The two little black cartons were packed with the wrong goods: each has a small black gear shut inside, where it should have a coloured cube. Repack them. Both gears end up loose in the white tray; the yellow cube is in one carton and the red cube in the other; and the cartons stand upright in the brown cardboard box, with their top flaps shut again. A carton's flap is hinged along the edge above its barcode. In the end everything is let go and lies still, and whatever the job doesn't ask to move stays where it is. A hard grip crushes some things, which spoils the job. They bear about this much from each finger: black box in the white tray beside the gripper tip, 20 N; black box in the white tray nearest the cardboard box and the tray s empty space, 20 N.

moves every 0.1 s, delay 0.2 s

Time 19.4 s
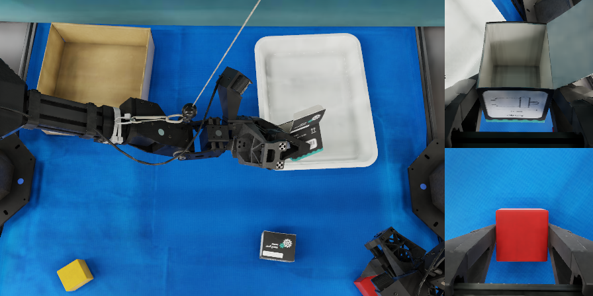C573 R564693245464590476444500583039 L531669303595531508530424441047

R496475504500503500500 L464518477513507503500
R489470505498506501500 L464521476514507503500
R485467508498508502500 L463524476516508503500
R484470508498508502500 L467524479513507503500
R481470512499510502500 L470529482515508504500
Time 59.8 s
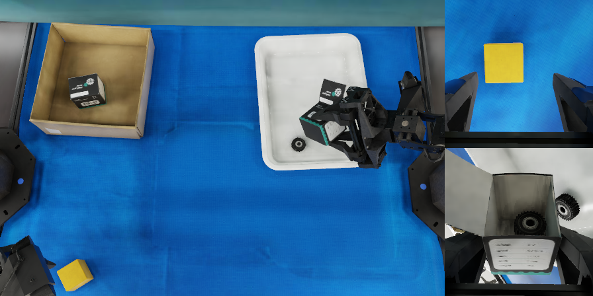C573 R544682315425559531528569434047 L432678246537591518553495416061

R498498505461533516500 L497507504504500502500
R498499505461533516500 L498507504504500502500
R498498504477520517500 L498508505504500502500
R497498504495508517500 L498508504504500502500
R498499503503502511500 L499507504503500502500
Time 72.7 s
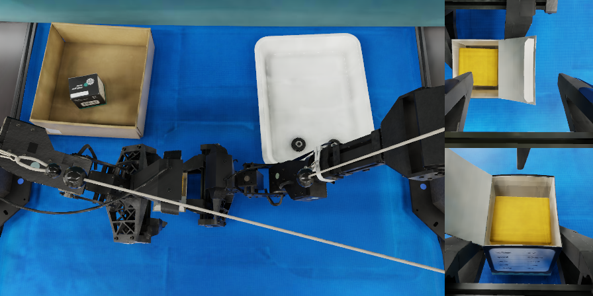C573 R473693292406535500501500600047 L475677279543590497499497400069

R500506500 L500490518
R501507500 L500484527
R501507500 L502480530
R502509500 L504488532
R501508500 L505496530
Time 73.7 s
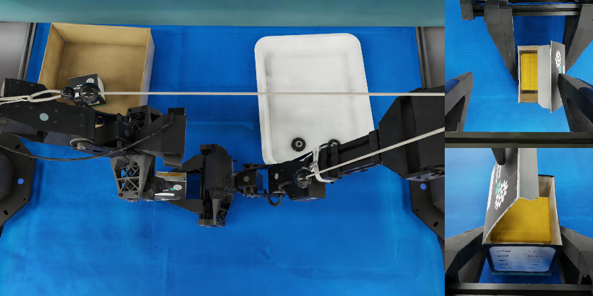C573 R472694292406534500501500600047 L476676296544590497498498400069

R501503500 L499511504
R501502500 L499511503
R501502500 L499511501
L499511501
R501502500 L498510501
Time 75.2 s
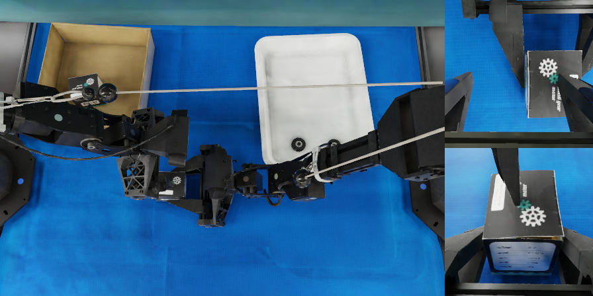C573 R472694292406534500501500600047 L477683298544590497498498400069

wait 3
L498491499
L496483498
R500500500500500500523 L495480487
R500499500500500500523 L497480476
R499497500500500501515 L497486471
R499496500 L496490473500503499500
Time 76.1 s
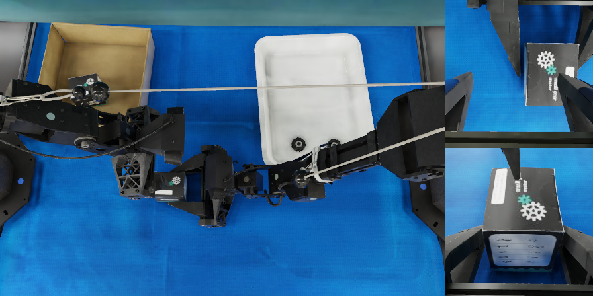C573 R473695292406535500501500600061 L475680297542591497500497400069

R508492500 L497501484
R517488499 L499509493
R527481499 L501515497
R533476499 L500520498
R527476499 L500517498
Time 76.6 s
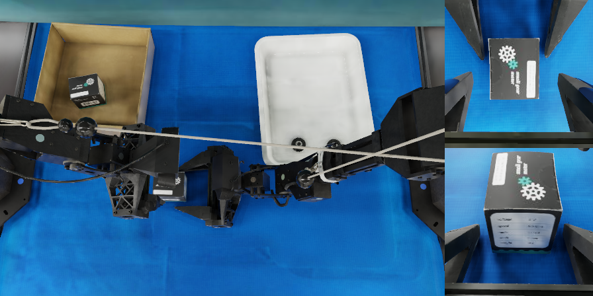C573 R477696292407537500501500600069 L474680289543590496498497400069

R521473490500497502500 L500514497500500500495
R517469480500495502500 L500512497500500500495
R511474482500495502500 L500509497500501500492
R508476475500494502500 L500505497500501500492
R507476473500493501500 L500501497500500500492
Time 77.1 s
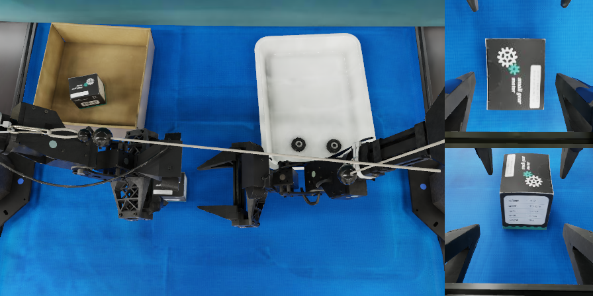C573 R488687289407536499499500600069 L474687290543590497499497400064

R504474469499493501500 L500500497500500500492
R502476469499494501500 L499501497500501500492
R501479471499495501500 L499501497500501500492
R500480474499495502500 L499500497500501500492
R499483479500495502500 L498486502500500500492
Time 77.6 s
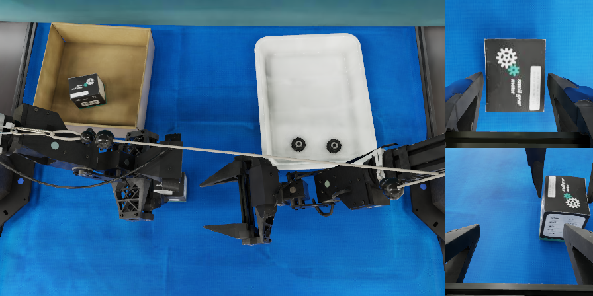C573 R490679279407536491490500600069 L474687289543590497499497400051

R497484481500496502500 L496471507500499500493
R496485485500497502500 L498467508500499499495
R496485486500497502500 L499462515500496497495
R496485487500498502500 L497461523500493497506
R495485487499498503500 L495458528500492497500
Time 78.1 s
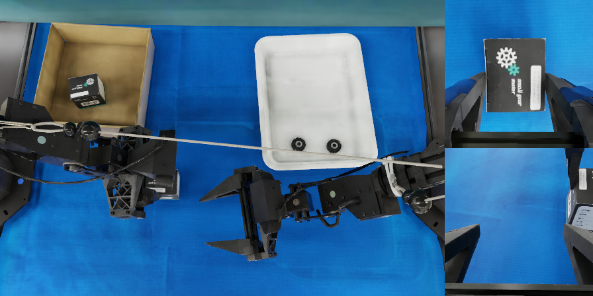C573 R491676273408537487486500599069 L471682290541591497499497400047

R495486488499498503500 L499468520500494497500
R495487490499498503500 L498470522500495497500
R496486490500498503500 L496470526500494497500
R496486489500498503500 L493466533500492497500
R495486490499498503500 L497473526500494497500
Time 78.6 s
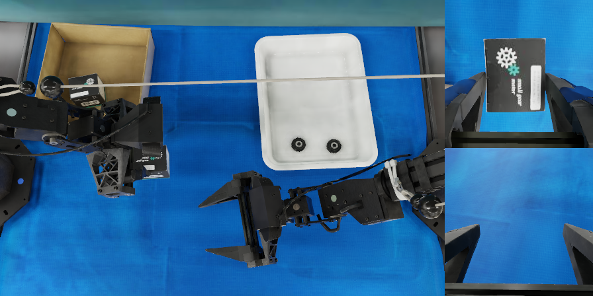C573 R490675270408537485484500599069 L467671298541591500507497400047

R495487490499498503500 L495474525501495497500
R496487491499498502500 L493473529501494497500
R496486489499498502500 L491470536500492497500
R496487490499498503500 L495476528500493497500
R496487490499498503500 L494478528500494497500
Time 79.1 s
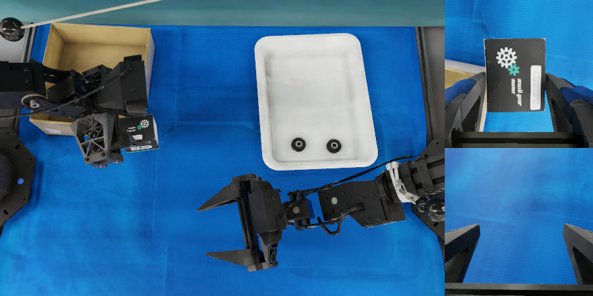C573 R490674268409537484483500599069 L462662310541591503515497401047

R496487491499499503500 L493477530501495497500
R495486490499498503500 L489474539501492497500
R496487490499498503500 L493479530501493497500
R496489493 L493481529501494497500
R496489494 L491482532501495498500
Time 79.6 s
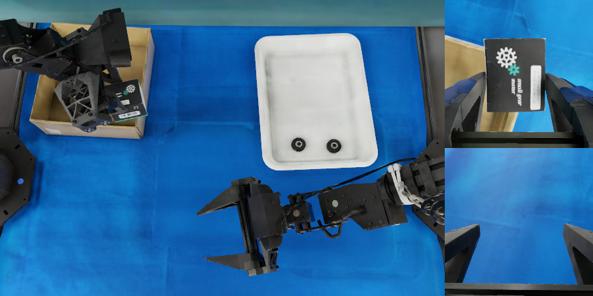C573 R490673266409537483482500598069 L457656323541591507525496403047

R496489494 L488480541501492498500
R496489494 L492484531501494498500
R498492495 L492491530500494498500
R498495497 L491497533500494498500
R499498499 L487500542500492498500
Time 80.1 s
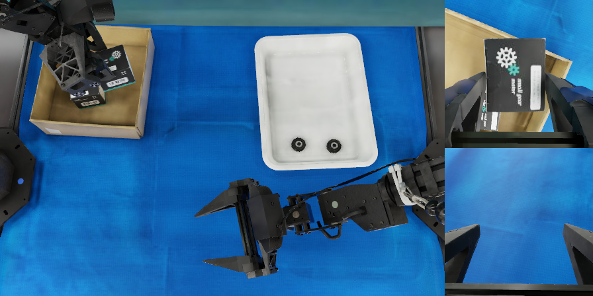C573 R489671265408536482481500598069 L452652335540591510532497405047

L492498531501494498500
L495508524501494498500
L498520520501494498500
L495530522501493498500
L495522516500494499500
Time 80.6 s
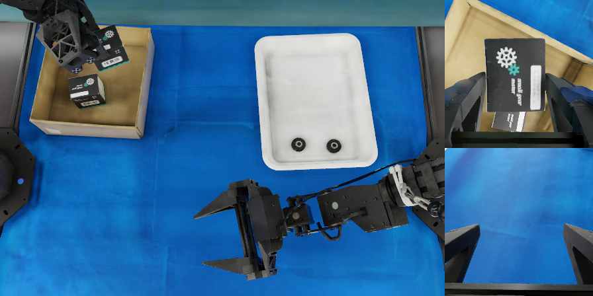C573 R489670265408535482480500598069 L448655346540591513539496408047

L497524510500496499500
L499531506
L499540506
L498528505
L499524504
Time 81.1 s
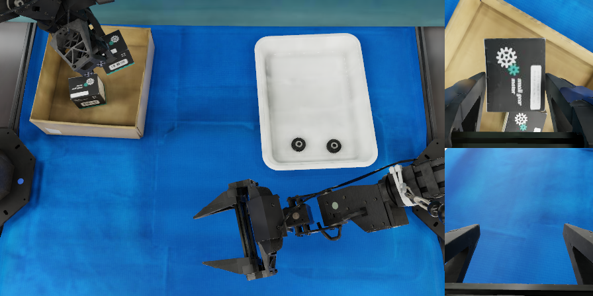C573 R489670265408535482480500598069 L447668351540590516544496410047

L499523504
L499524503
L500520503
L499517502
L500513502
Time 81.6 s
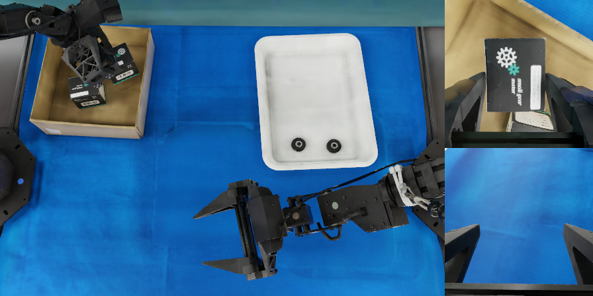C573 R489670265408535482480500598069 L447681352540590516544496410047

L500511502
L499506502
L499506502
L499506502
L499508502
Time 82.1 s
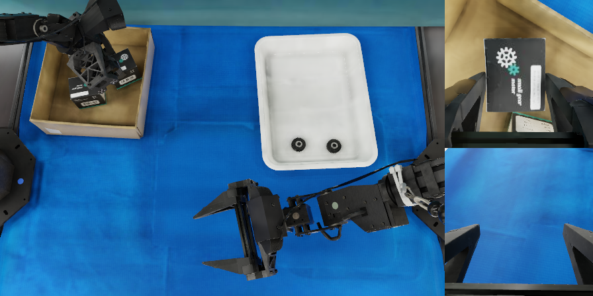C573 R489670265408535482480500598069 L447685352540590516544496410047

L500508501
L500505502
L498505501
L498504501
L498504501
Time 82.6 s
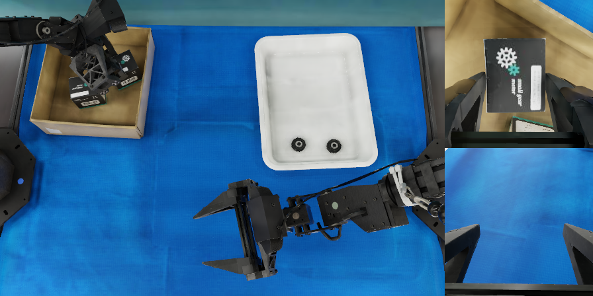C573 R489670265408535482480500598069 L447687352541590517545496411048

L498504501
L498504501
L498503501
L498503501
L498503500
L498503501
L498503501
L498503501
L497504500
L498503501
L502501499499500501523
L507498497499500501523
L507496498500500500515
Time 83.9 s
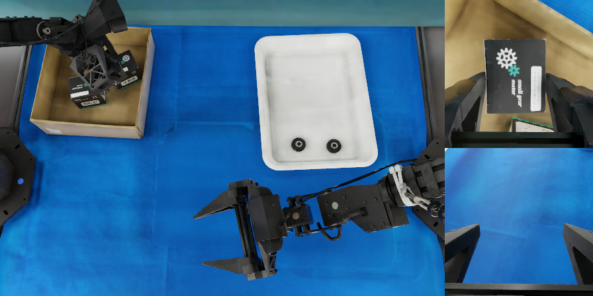C573 R489670265408535482480500598069 L447688352541590517545496411055

L507495500
L503484503
L500474503
L498455502
L495443502
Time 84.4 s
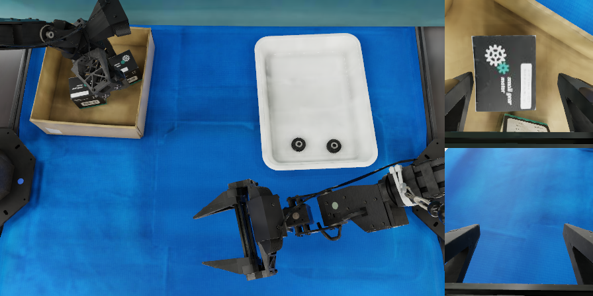C573 R489670265408535482480500598069 L447687350539591515545495411069

L493436501
L492435500
L489436494
L486438490
L490457495
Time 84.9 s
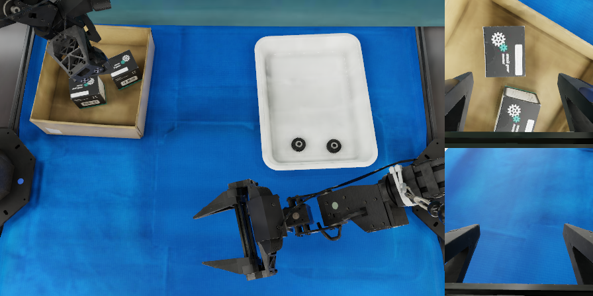C573 R489670265408535482480500598069 L444665347540591514544495410069

L496477500
L500489504
L501491505
L501492505
L502492505
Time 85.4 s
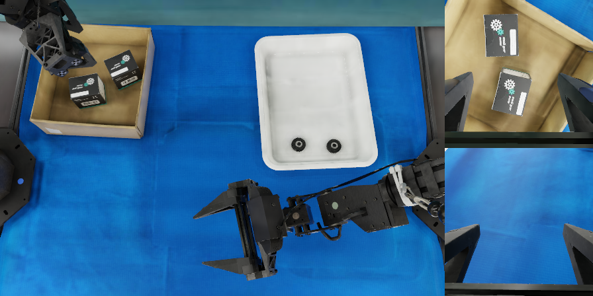C573 R489670265408535482480500598069 L441654344539591515543496410069

L501493504
L501495502
L500498501
hold
hold
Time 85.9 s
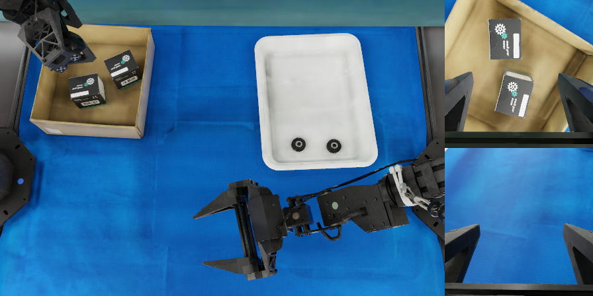C573 R489670265408535482480500598069 L442652345540590516544496410069

hold
hold
hold
hold
hold
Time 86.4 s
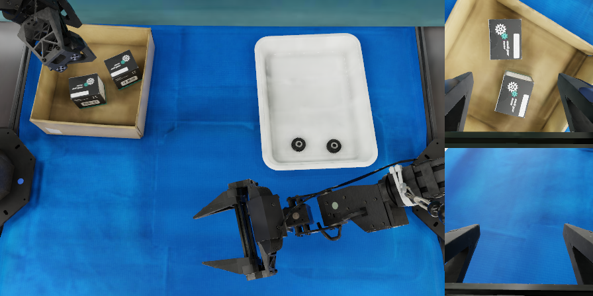C573 R489670265408535482480500598069 L441652345541590516544496410069

hold
hold
hold
hold
hold
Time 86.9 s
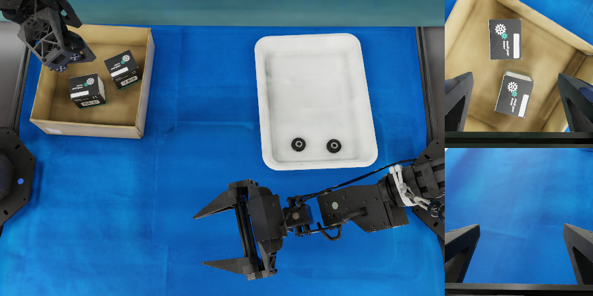C573 R489670265408535482480500598069 L441652345541590516544496410069

hold
hold
hold
hold
hold
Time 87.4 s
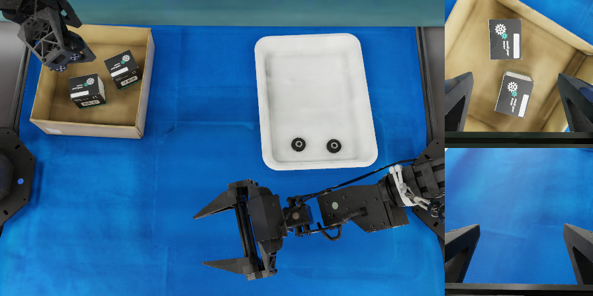C573 R489670265408535482480500598069 L441652345541590516544496411069

done
